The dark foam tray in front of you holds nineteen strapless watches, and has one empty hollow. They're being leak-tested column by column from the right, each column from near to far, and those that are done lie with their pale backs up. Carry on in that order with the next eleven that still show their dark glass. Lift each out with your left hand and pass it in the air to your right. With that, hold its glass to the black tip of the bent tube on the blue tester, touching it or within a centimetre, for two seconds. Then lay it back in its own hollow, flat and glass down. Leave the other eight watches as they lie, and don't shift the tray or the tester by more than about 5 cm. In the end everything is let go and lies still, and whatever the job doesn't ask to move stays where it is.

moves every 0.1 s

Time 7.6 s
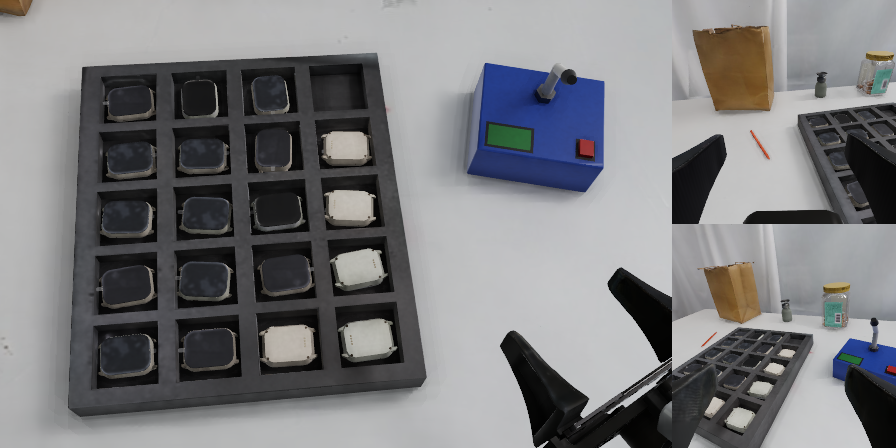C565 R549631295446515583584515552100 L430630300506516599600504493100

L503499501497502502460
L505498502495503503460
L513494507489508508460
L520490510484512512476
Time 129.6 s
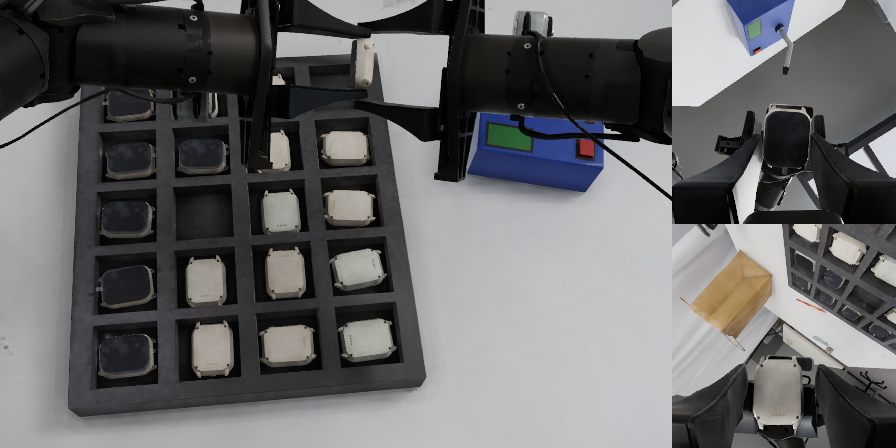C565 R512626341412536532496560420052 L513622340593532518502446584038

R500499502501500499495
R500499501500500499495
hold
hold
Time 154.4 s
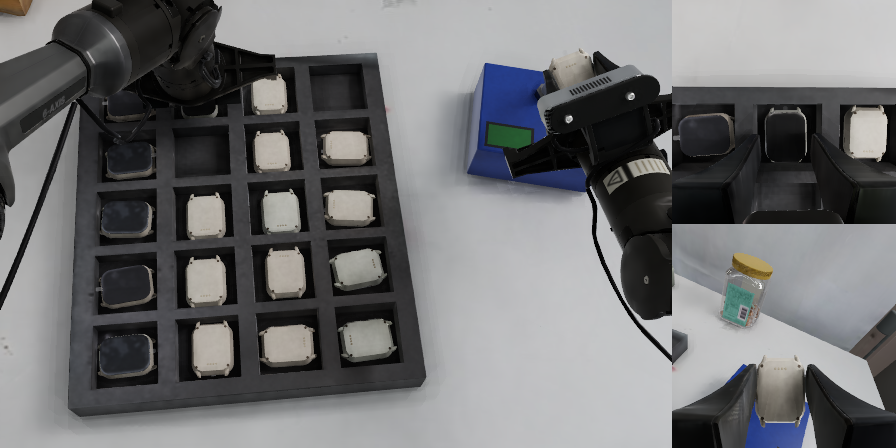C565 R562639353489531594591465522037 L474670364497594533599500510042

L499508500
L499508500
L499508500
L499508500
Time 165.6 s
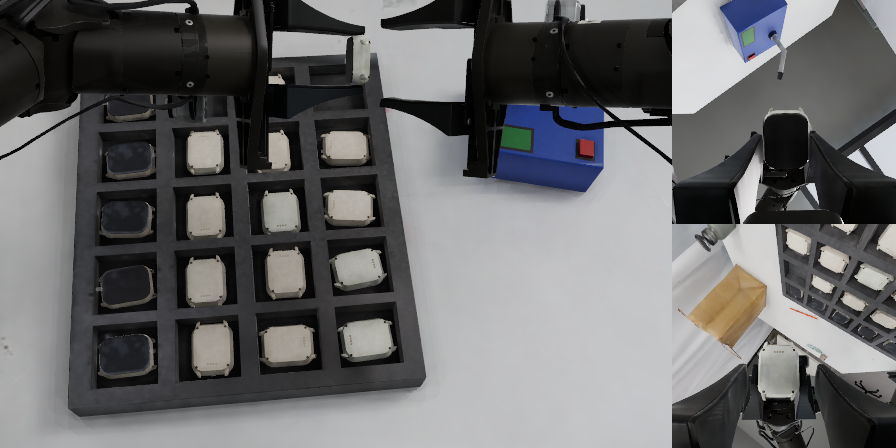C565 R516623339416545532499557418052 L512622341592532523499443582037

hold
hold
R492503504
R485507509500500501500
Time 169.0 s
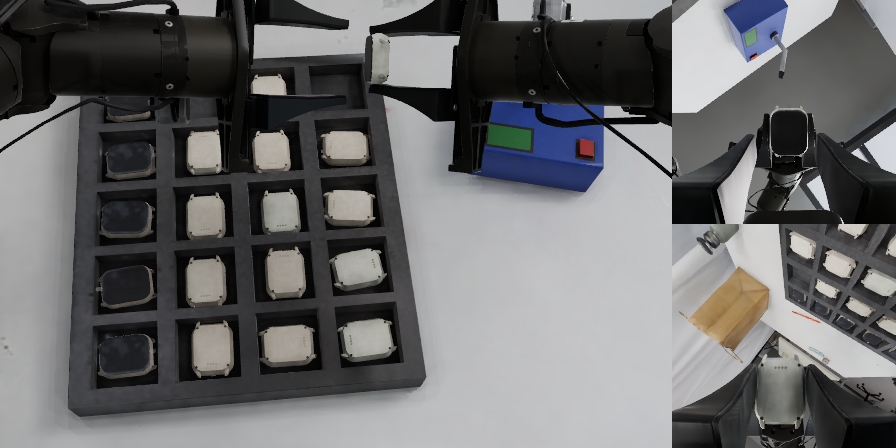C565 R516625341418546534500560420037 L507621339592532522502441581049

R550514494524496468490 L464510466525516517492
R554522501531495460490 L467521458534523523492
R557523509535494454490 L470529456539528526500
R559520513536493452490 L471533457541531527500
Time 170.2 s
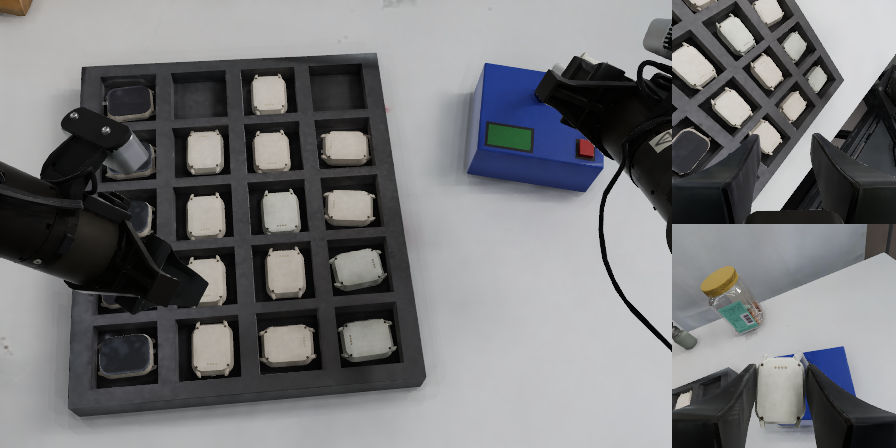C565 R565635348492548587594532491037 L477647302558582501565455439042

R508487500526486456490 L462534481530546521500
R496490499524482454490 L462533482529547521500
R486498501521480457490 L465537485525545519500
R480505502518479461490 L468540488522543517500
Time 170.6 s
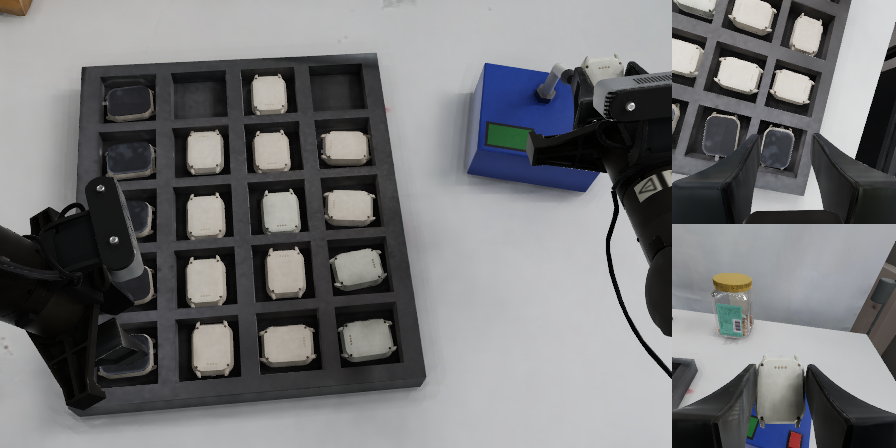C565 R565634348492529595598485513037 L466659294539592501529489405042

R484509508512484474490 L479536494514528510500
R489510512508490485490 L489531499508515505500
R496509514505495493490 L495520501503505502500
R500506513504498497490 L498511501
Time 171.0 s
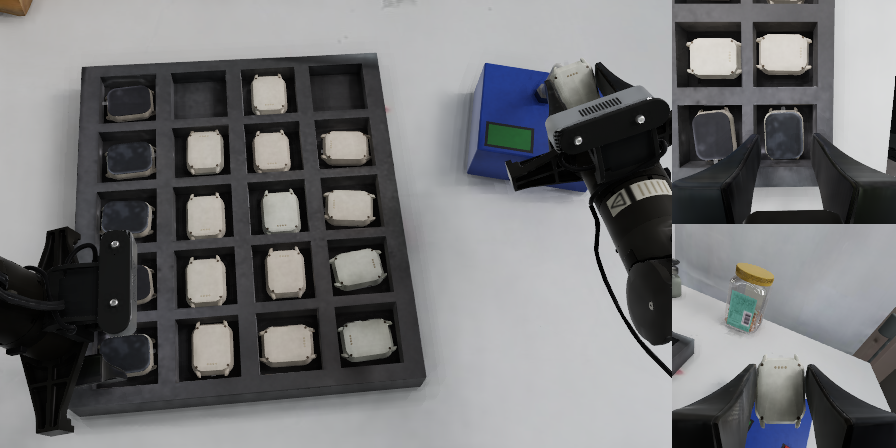C565 R562639350486526595592468522037 L462667293534594503510499400042

R500500510504499498490 L498505501
R499495507504499499490 L498504500
R499492504504499499490 L498504499
R499492504504499499490 L498504499
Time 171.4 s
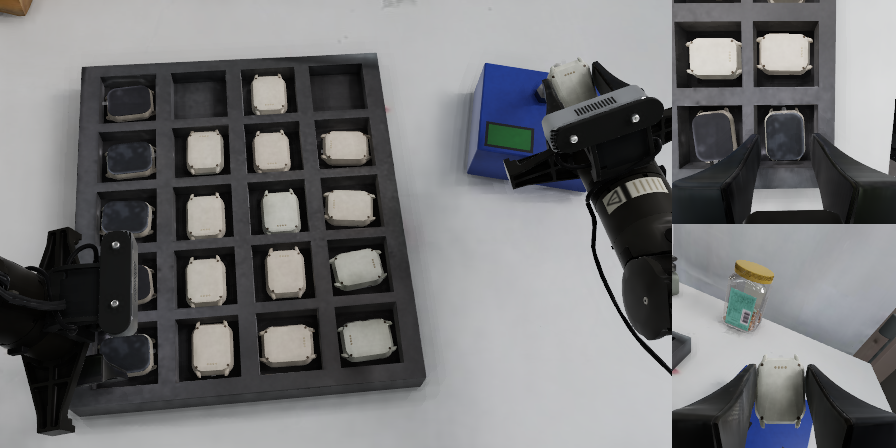C565 R562640351486526596592467522037 L462668293534594503510499400042

R499493503503499499490 L498503499
R499493503503499499490
R500494503
R500496502
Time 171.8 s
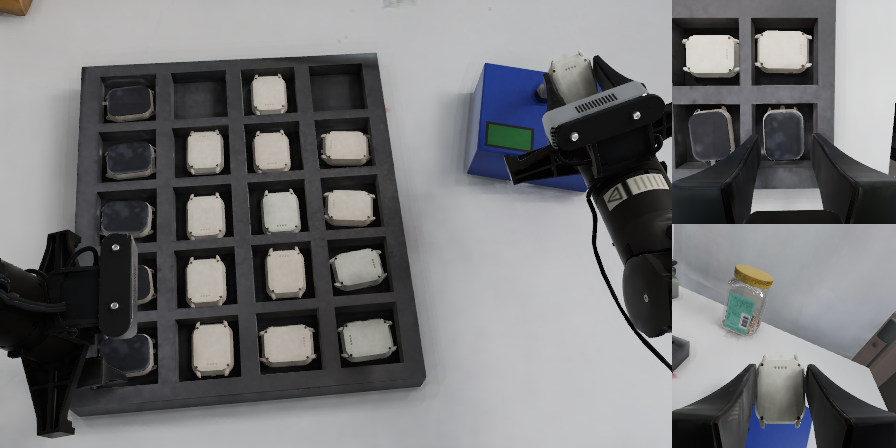C565 R562639352486524596592466522037 L462668293533594503510499400042

R500498501
hold
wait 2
L501501500
L501503500501499500500
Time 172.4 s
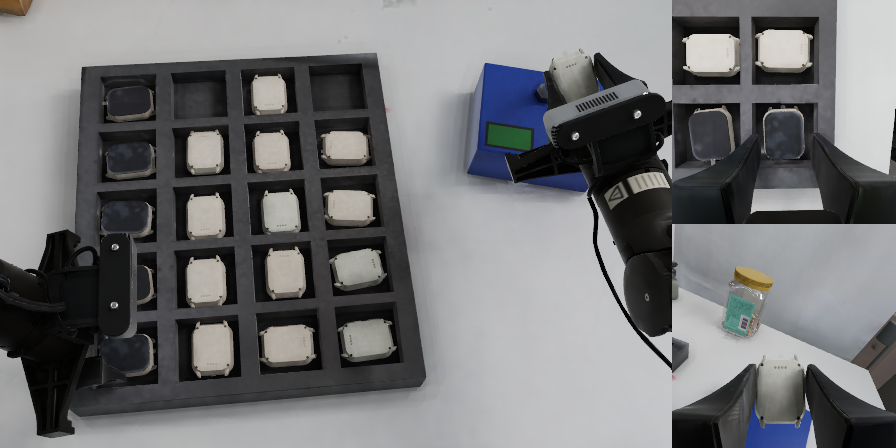C565 R562639352485523596591466522037 L462668293533594503511499401042

L501504500
L501505501
L502505500
L502504500
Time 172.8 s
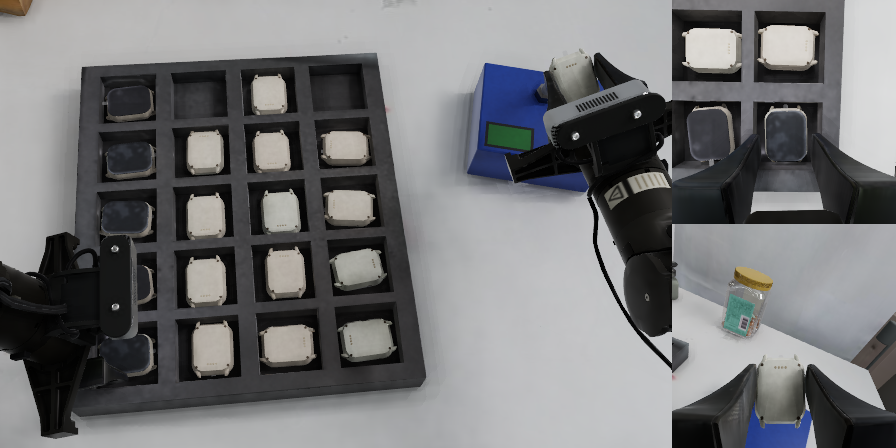C565 R562639352485523596591466522037 L461670294533594504512500401042

L502504500
L501505500
L501505499
L501505499
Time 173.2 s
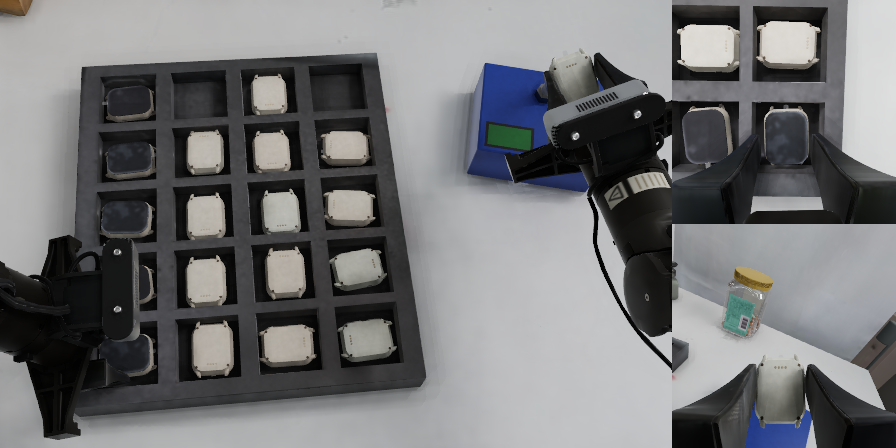C565 R562639352485523596591466522037 L461672294533594504512500401042

L501505500
L501505500
L501503500
hold
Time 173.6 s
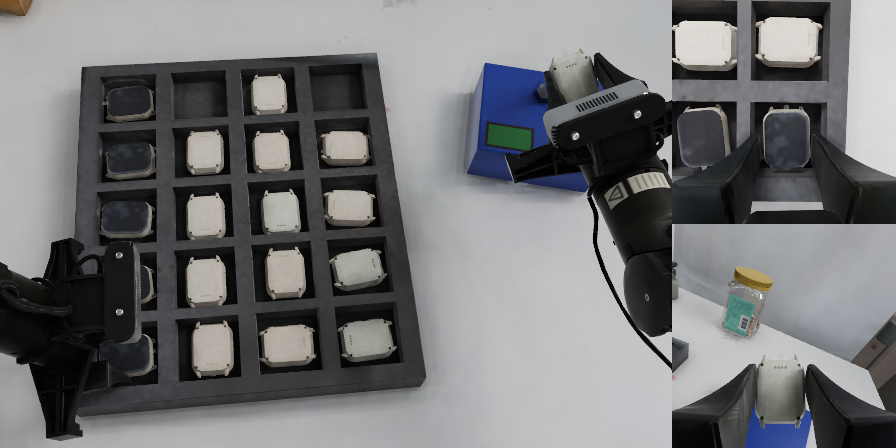C565 R562639352485523596591466522037 L461673294533594504512500401042

hold
hold
L501500499500501500487
L501500499500501500487
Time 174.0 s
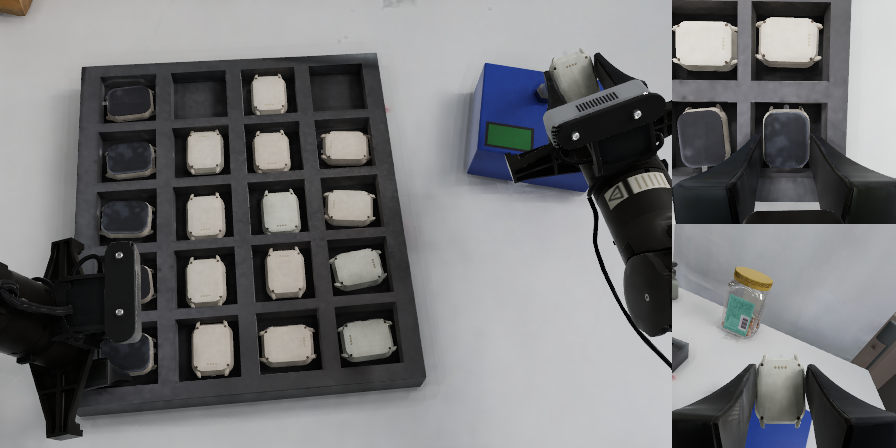C565 R562639352485523596591466522037 L461673294533594504512500401038

L501500499500501500492
L501500499500501500492
L501500499500500500492
L501493499
L501486499
R499496496 L500472501
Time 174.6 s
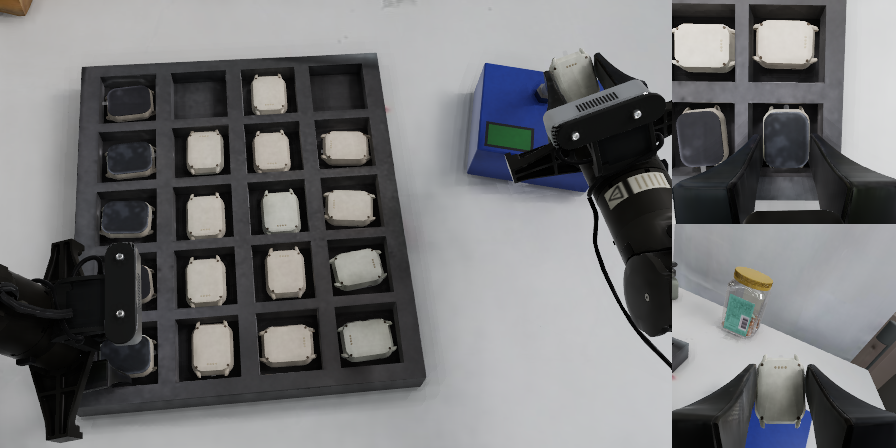C565 R562639352485523596591466522037 L462671293533594504512500401038

R498492492 L500461502
R489484491498498502490 L502460504497492498490
R480478491496496505490 L504464503494484495490
R461479507491493509490 L508471505488470490490
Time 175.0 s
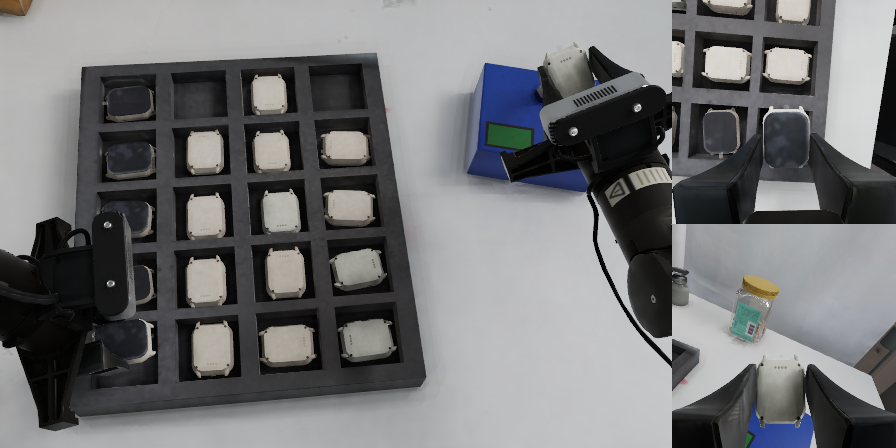C565 R557633351481525595591467526037 L463661293536593503521494402037

R447479523488490513490 L511476508484461486490
R438483532484490514490 L515478512480454483490
R435490533482491513490 L516477515479453481490
R433497531481491508490 L515476517478453480490
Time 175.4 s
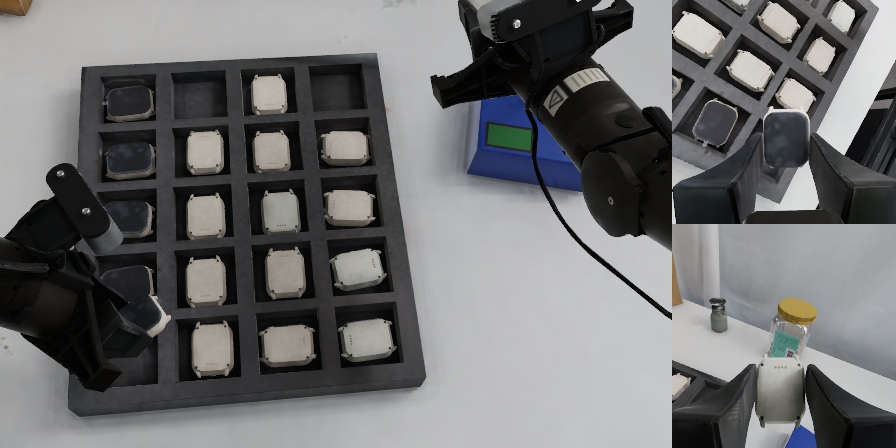C565 R537626363468534588591485539037 L468655297550586504561468427037

R434501529482491503490 L514477519477453480490
R432504525483491498490 L513476522476454479490
R431505522484491495490 L511474524475455478490
R429509516483492495490 L509474525476459478490
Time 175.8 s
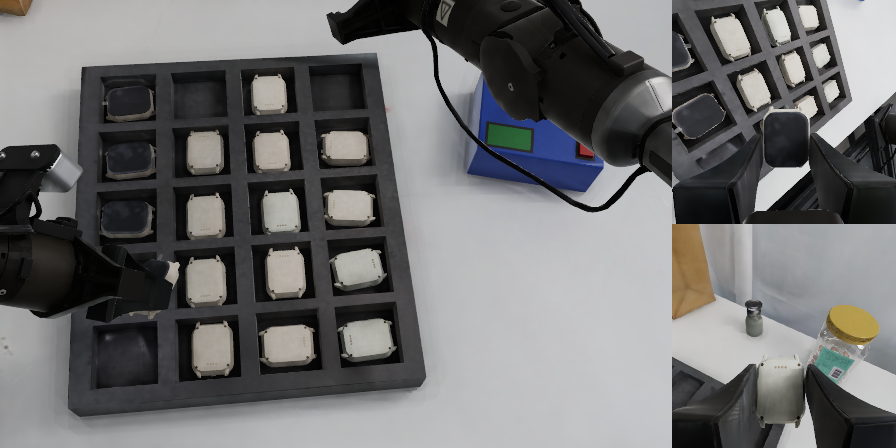C565 R514627373459548577586491551037 L472649303564575513576439478037

R429513511482494496490 L507474524478463479490
R432519506480500497490 L504478520483473484490
R435523502479504499490 L502481515488481488490
R442528497480511499490 L501487510494490492490
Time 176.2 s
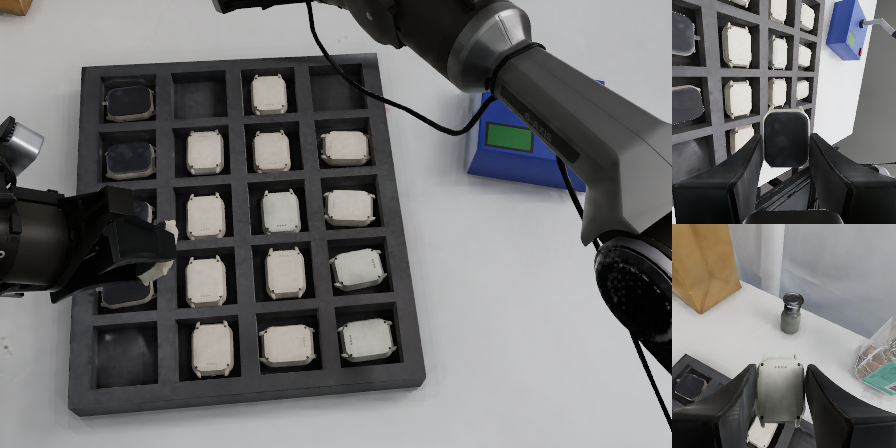C565 R490633377460564566585500552037 L473644308571567520566426512037

R448531493481515498490 L500491506498495496490
R457539486482521498490 L500493505
R464544481483525497490 L500494504
R480554477486529496490 L500494503
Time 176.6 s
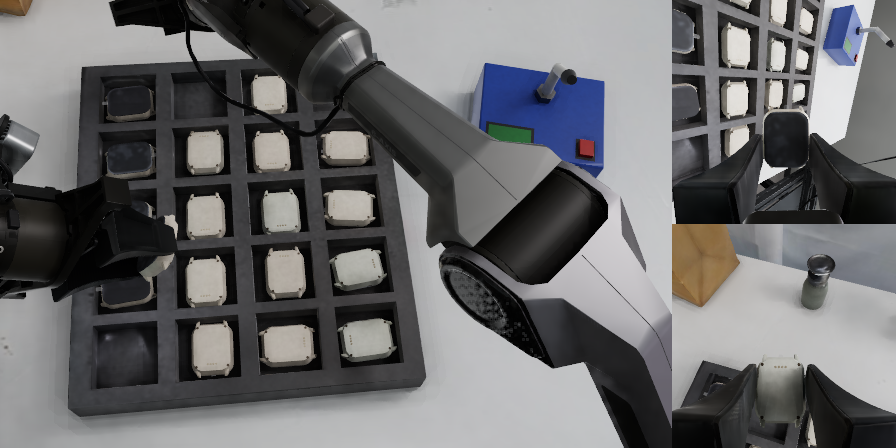C565 R474646374475576560595505532037 L473643309572566521565425515037

R494560474488530494490 L499494504
R502549481492521495490 L499495503
R505534490496512497490 L500496502
R505514497499505499490 L500498501
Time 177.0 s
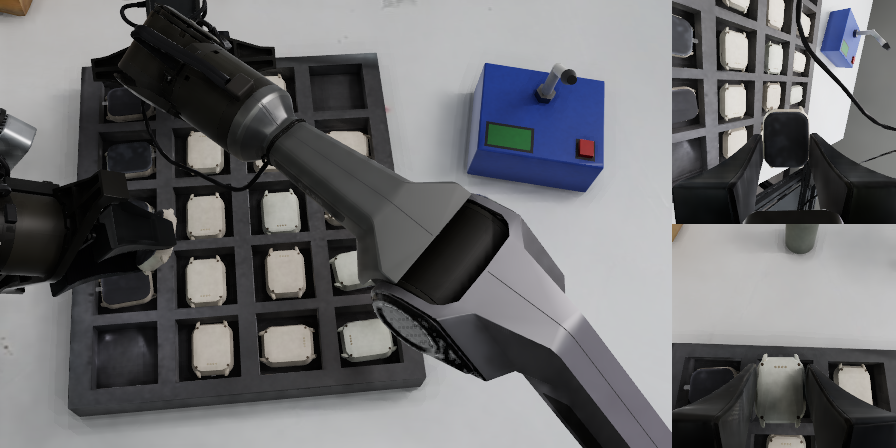C565 R474663368492582557599502512037 L473642310572566521564425515038

R504502499
R501498499
R501496499
R501495499
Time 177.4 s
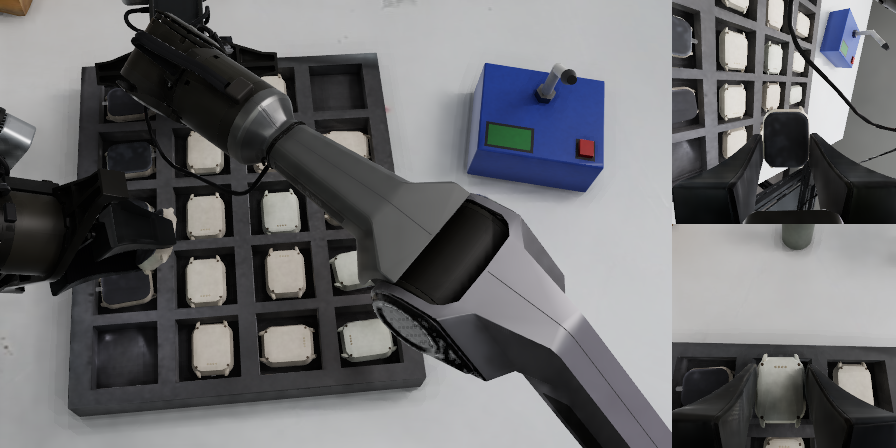C565 R474664368493582557599502511037 L473642310572566521564425515038

R501495498
R501495499
R500494499
R499496499
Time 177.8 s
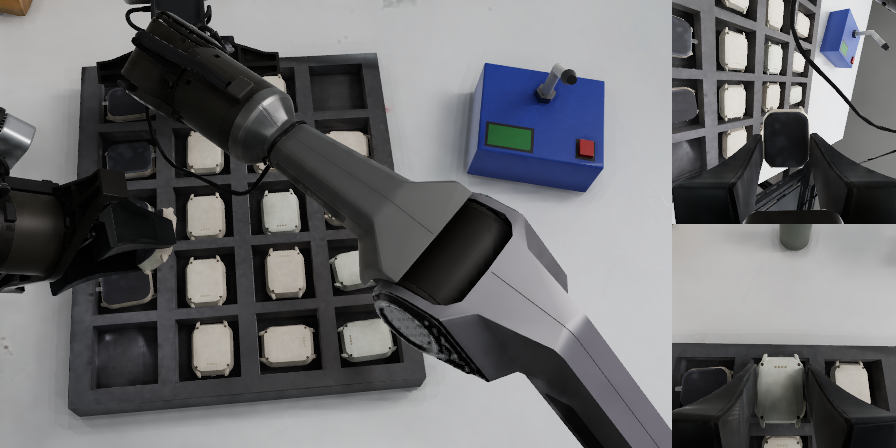C565 R474664368493582557599502510037 L473642310572566521564425515038

R499498499
hold
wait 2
R498506498
R496513496500501500490
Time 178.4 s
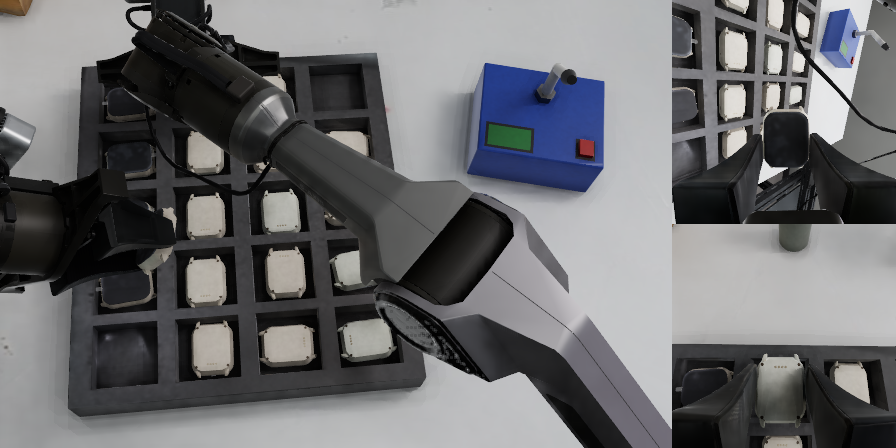C565 R475664368493582557600502510037 L473642310572566521564425515038

R497517497
R497519498
R498519499
R498518500
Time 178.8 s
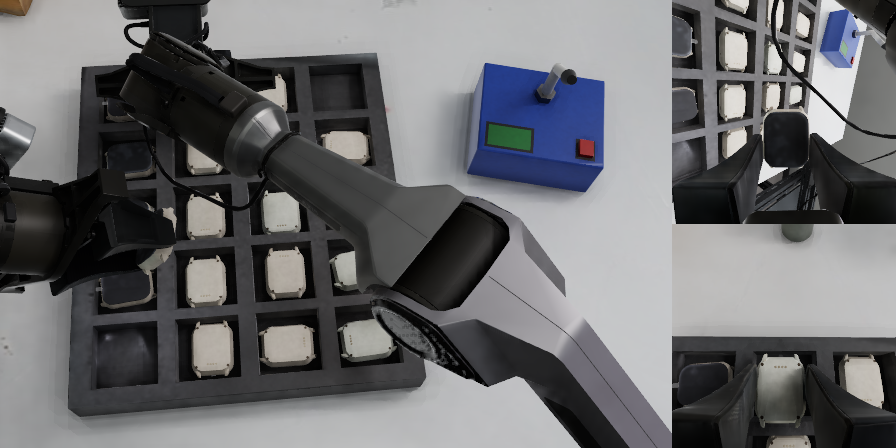C565 R473667366493581558600502509037 L473642310572566521564425515038

R500517501
R500517501
R500517500
R501515500
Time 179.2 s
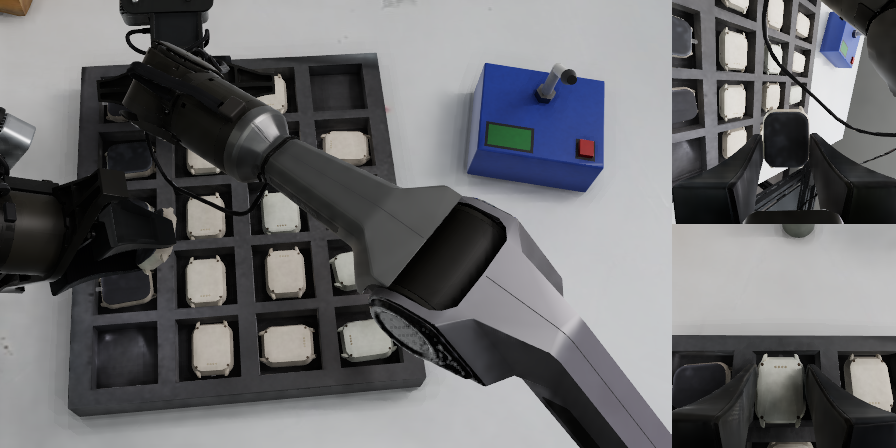C565 R473670367492581558600503509037 L473642310572566521564425515038

R501513500
R501512500
R500510500499500499514
R501510500499500499505
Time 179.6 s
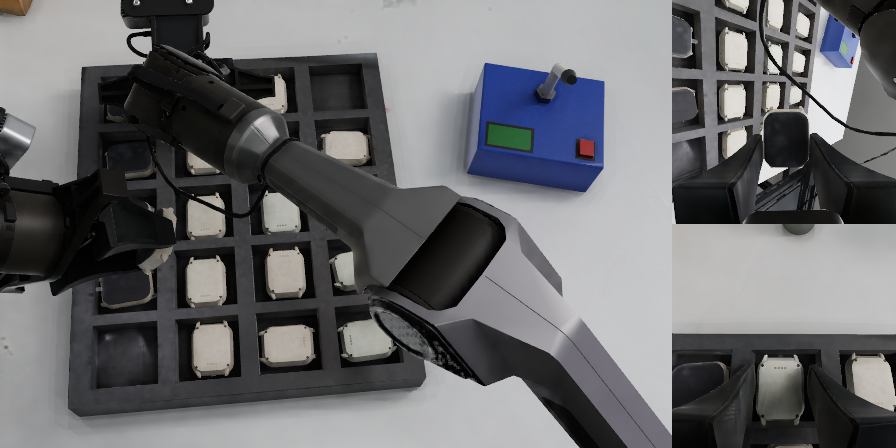C565 R473671367492581558600503509043 L473642310572566521564425515038

R501509500
R501509500
R501508500
R501508500
R501507500
R501507500
R501507500
R501506500
R501506500
R501506500
R501506500
R501505499
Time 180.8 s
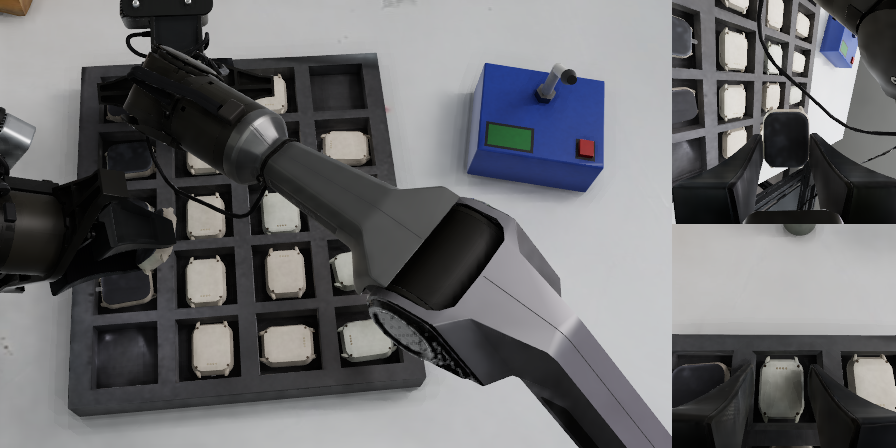C565 R473671367492581558600503509042 L473642310572566521564425515038

R501505499
R501505499
R501505499
R501505499
R501504499
R501504499
R501504499
R501504500
R501497499
R501489499
R502476500
R502463499
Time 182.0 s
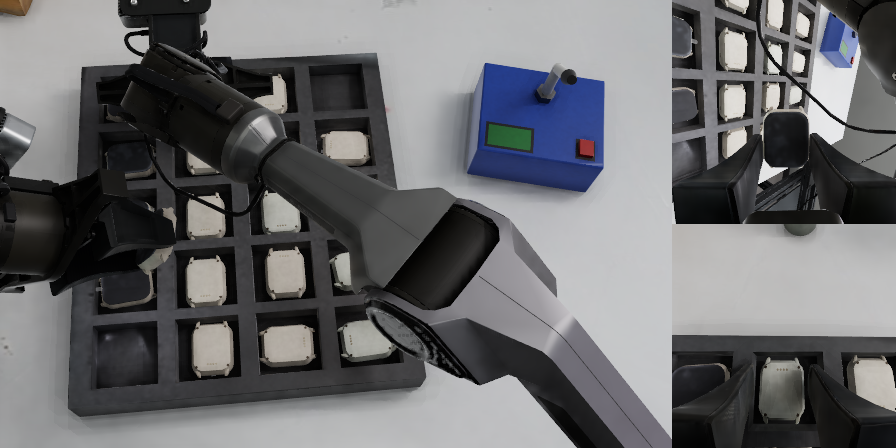C565 R473670367493581558600501510042 L473642310572566521564425515038

R512453500495502504512
R521444501491504508512
R542446498482509516506
R559447493474513521500
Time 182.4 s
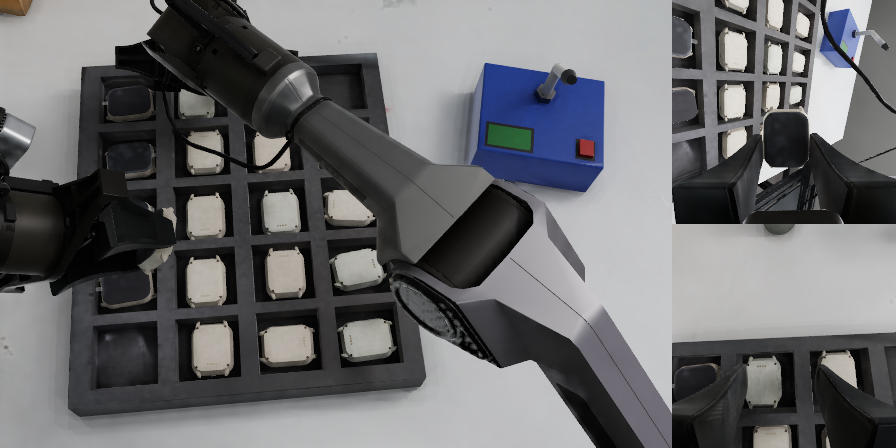C565 R481662367490589545599510502052 L473642310572566521564425515038

R565450482471515526500
R563453472470516527500
R553453462472517530500 L504496504498498497490
R545449457474517533500 L509493509496496495490
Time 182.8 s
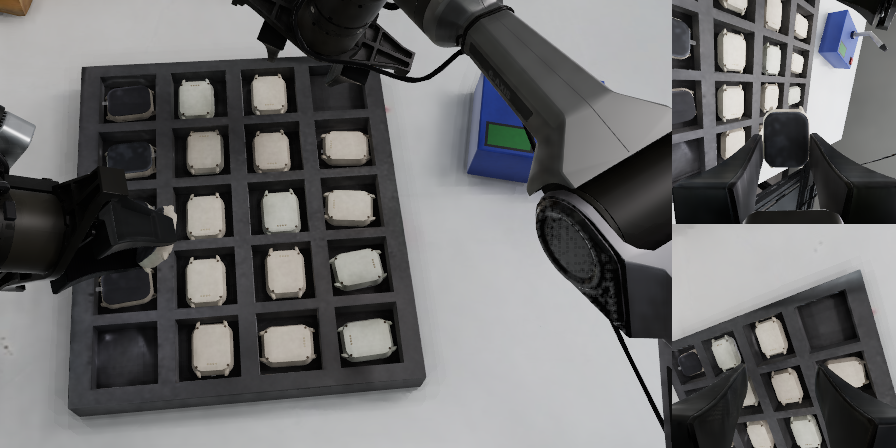C565 R503653360471594517590533471052 L473641311573565522563424516038

R537445454477518535500 L522484522489491489490
R533442454480519537500 L533479531483487485490
R527439456483521538500 L545474539476484480490
R523438459486523539500 L552471543472483477490
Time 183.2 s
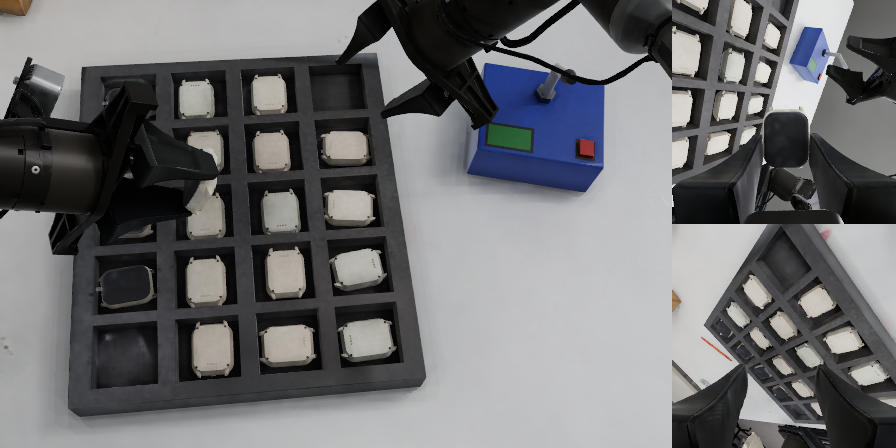C565 R516640346440580506560550438052 L484633322581555522545419537038

R520438465489526540500 L557472543468483476490
R518439470492528540500 L560473541466483475490
R509449482496527535500 L559478535466485477490
R501458491499525531500 L556481530468488479490
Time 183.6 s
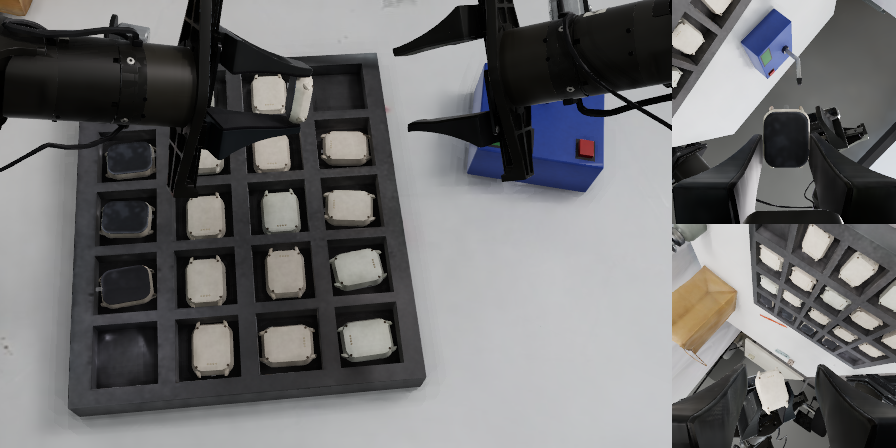C565 R521628337418553520515554417052 L503624335590538521514429569037

R491472500502516520500 L542488521475492484490
R485481504504508511500 L530494514481494489490
R487483502506502505500 L516499507489496495490
R490483498505499503500 L508502503494498498490
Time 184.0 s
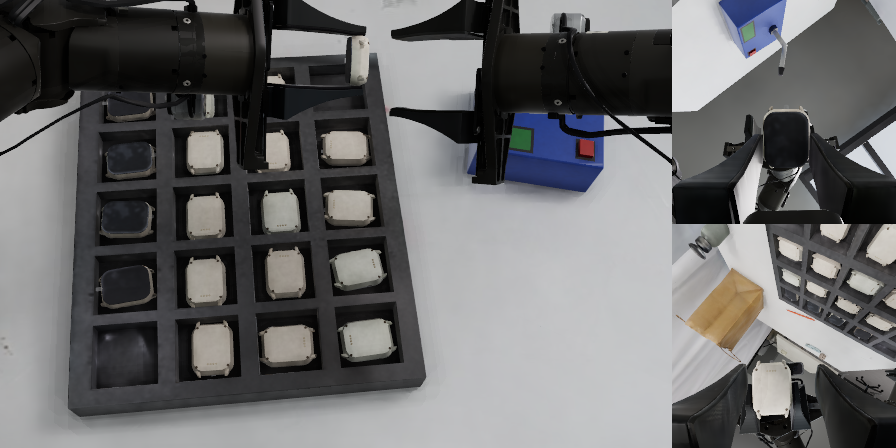C565 R518626339416544531498554416052 L512620340593531521501442581037

R494485496504499503500 L504504501497499500490
R495485497504499503500 L503505500
R496485497504499503500 L503505500
R496485496504499503500 L503505500
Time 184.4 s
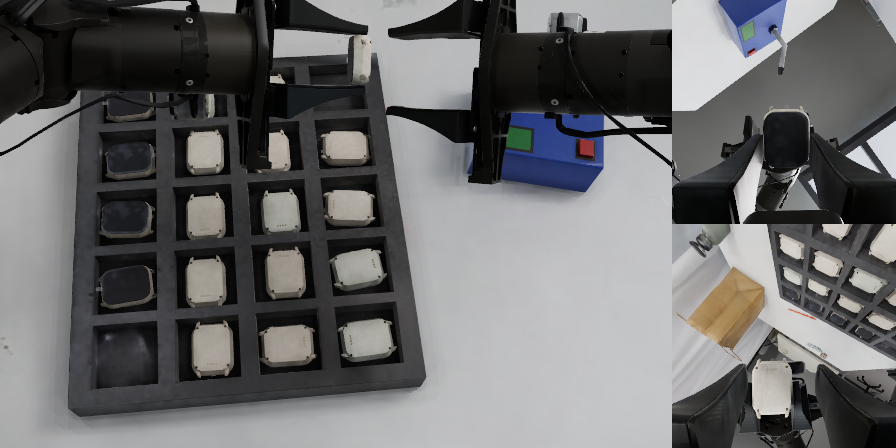C565 R518626339416543531497555416052 L512621340593531521501442582038

R497487496504499502500 L502504500
R497489496503499501500 L501502500
R498492497
R499496498
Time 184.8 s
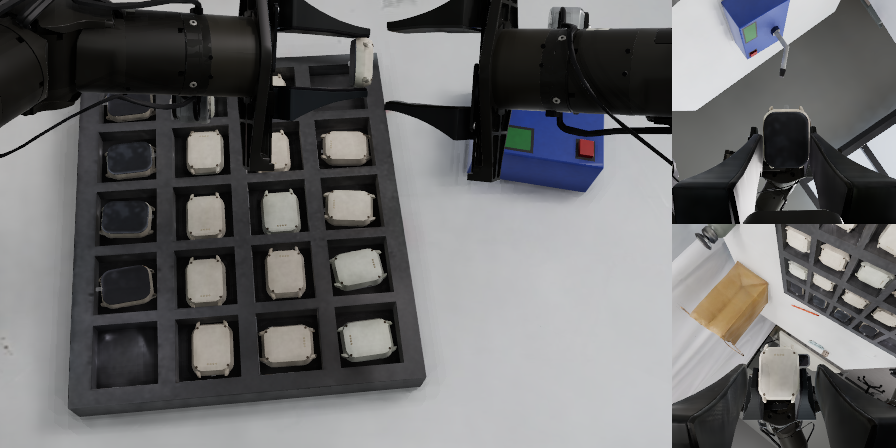C565 R517623339415542532497557418052 L513622340593531521501443582038

R500498499
hold
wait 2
R491503503500499501500
R483506507
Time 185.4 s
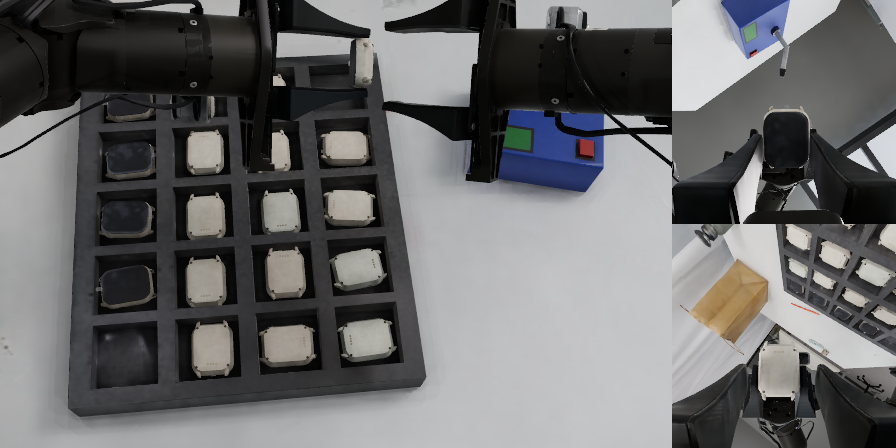C565 R516623338414541531498557418052 L513622340593531521501443582038

R482508508
R487509510
R494508510
R498506509
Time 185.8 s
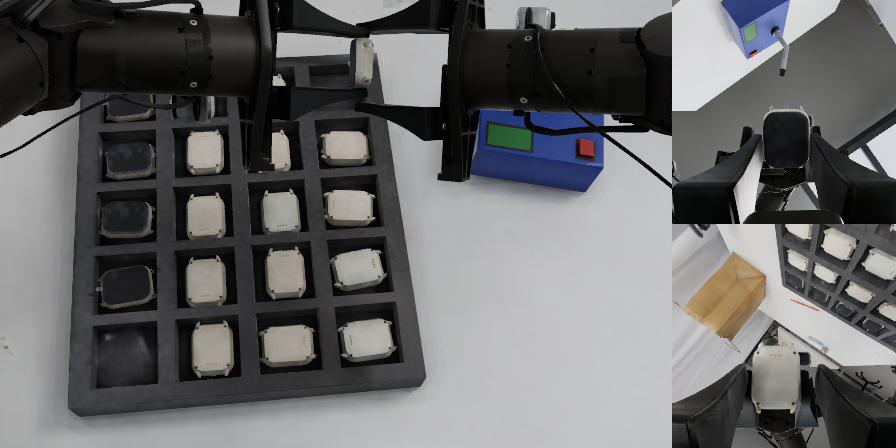C565 R511624339414540530498557418052 L513622340593531521501443582038

R500505508
R501505507
R501505507
R501505507
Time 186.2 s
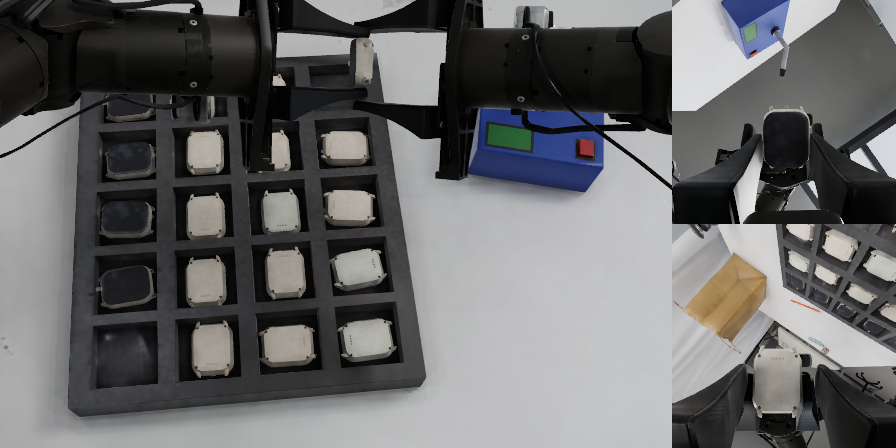C565 R511625340414540530498557418052 L513622340593531521501443582038

R501503505500501500495
R500502503500500500495
hold
hold
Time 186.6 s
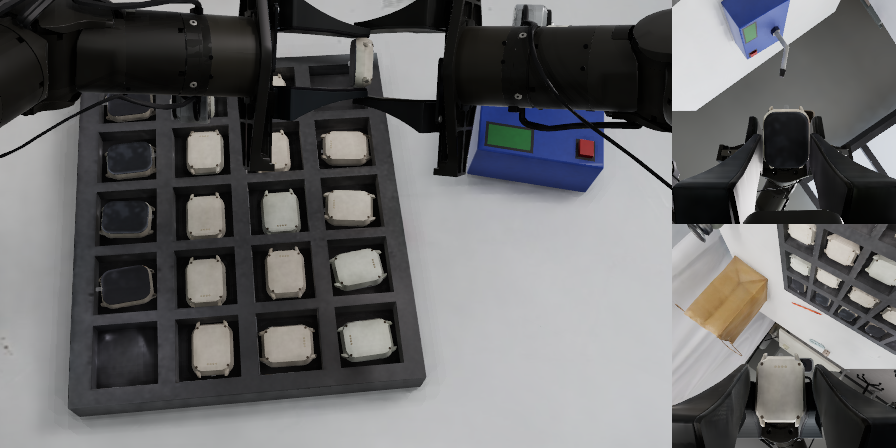C565 R511625341414541531498557418048 L513622340593531521501443582038

hold
hold
R500500499500500500480
R500500499500500500480
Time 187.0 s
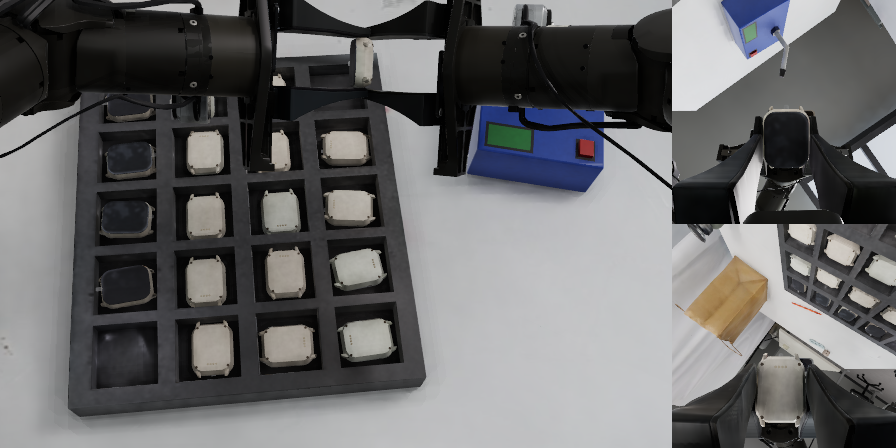C565 R511625341414541531498557418038 L513622340593531521501443582038

R500500499500500500490
R500500500500500500492
R500500500500500500492
R500500500500500500492
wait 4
L500500500500500500514
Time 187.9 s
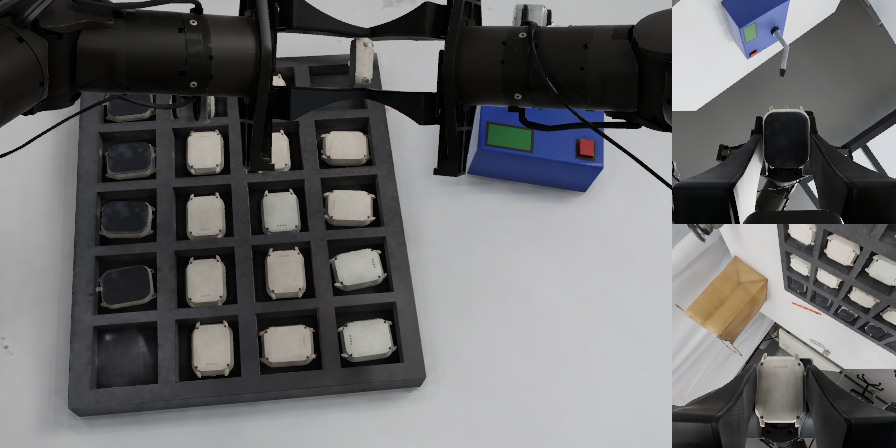C565 R511625341414541531498557418037 L513622340593531521501443582040

L500500500500500500513
R506497497 L493497499500500500508
R512494495 L485495497
R525500490504499493490 L473498490506504504500
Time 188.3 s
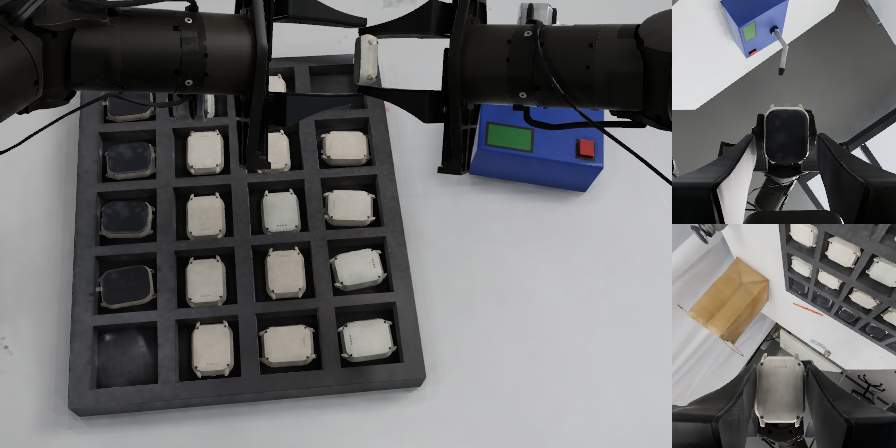C565 R513625341414541532497558419037 L511621340593531521501443582049

R536506485508498487490 L463502484513507509500
R542523485515495475490 L461516476526515517492
R545537486520493465490 L464527472535521523492
R548543491525492459490 L467534471541527527500
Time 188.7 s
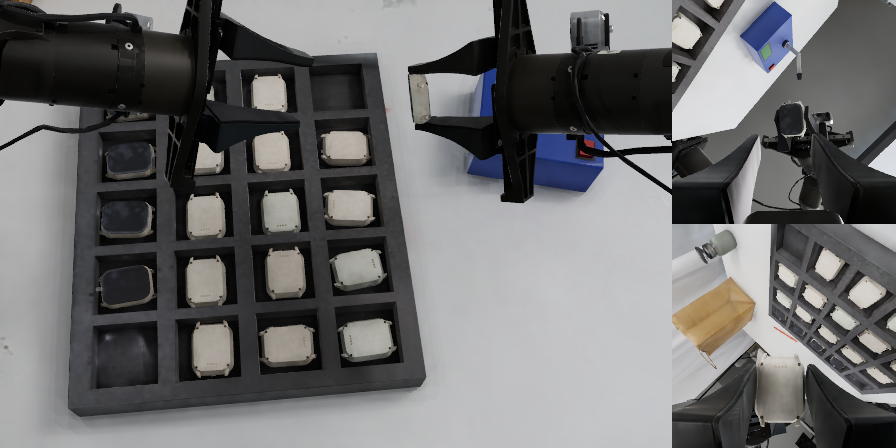C565 R526632336425557535519568430037 L500624333589542516524425562042

R551543497527491457490 L467537471542529528500
R551536501528489456490 L466537473541532527500
R551530503529487456490 L465537475540533527500
R548522505529485456490 L464537478539536526500
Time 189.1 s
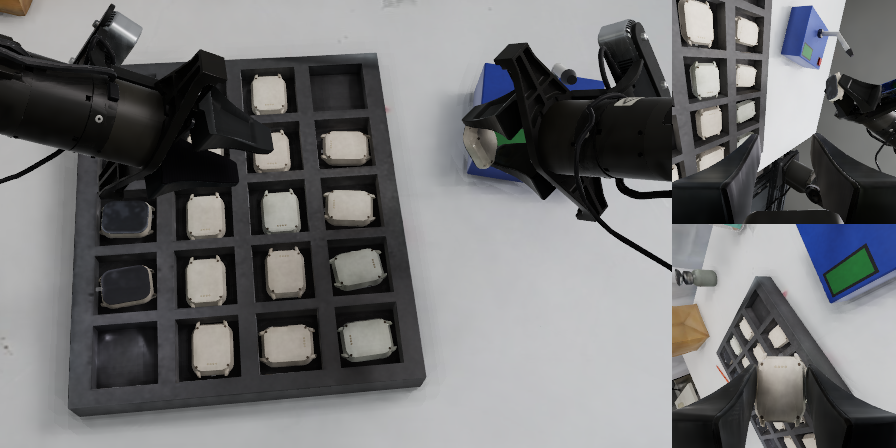C565 R542645337451574547560567456037 L491635325578562509561421509042

R545516507529483456490 L463536479537537525500
R541506509529483457490 L461535482536539525500
R540500512530483457490 L460535483535540525500
R540487516534493463490 L459534485533542524500
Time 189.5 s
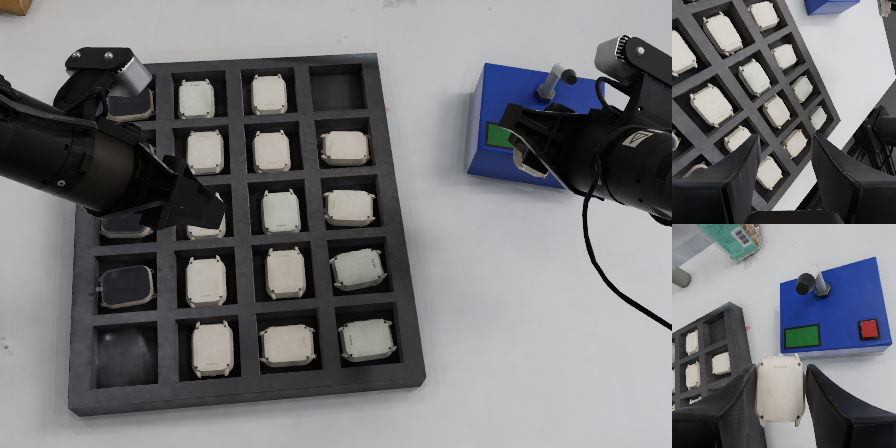C565 R556649339476574563590541488037 L480645317563578504569447451042

R540476519539503469490 L458533487531544523500
R529469517540497468490 L458532489529546523500
R519465514538488461490 L458532489527547522500
R502466511534480458490 L461535491523545520500
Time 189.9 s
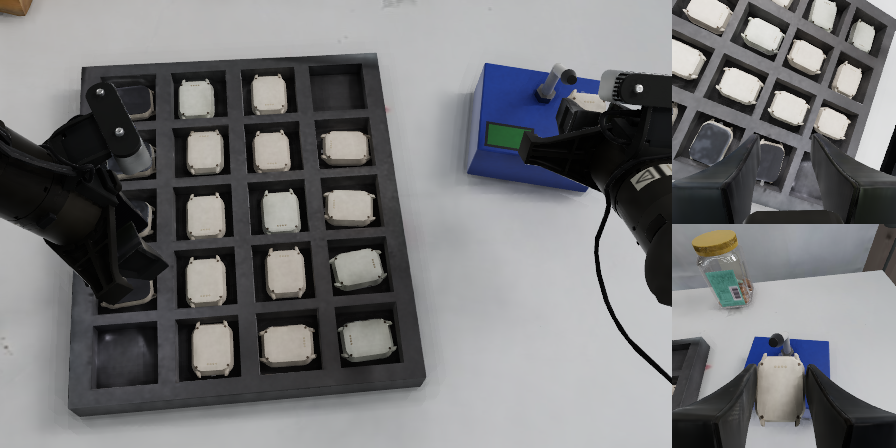C565 R565642345494549587600506504037 L468656312545590502540482410042

R490468510532477457490 L464538492520542518500
R487482513524481467490 L475535495513527512500
R488496516516486478490 L485533497507514507500
R493505515509492489490 L492522499502505504500
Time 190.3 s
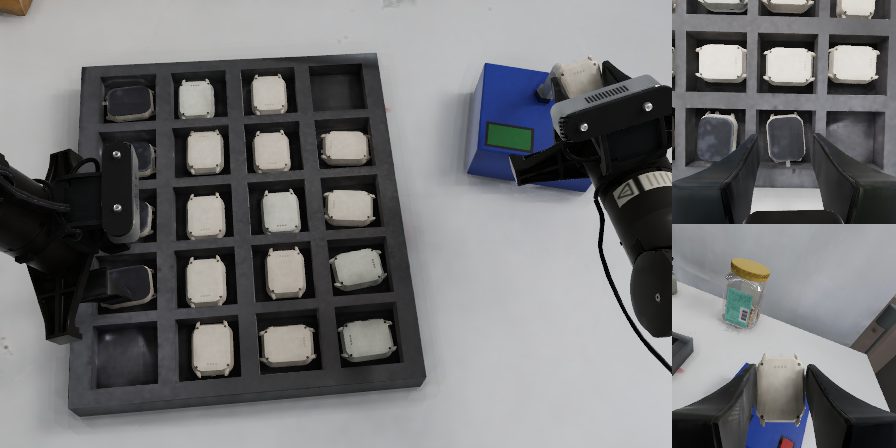C565 R562637349489530595593469521037 L461666311534594504512500401042

R498508514505496495490 L494513499
R500503509503498498490 L496507498
R500498506503499500490 L497505497
R499494504503499500490 L497505496
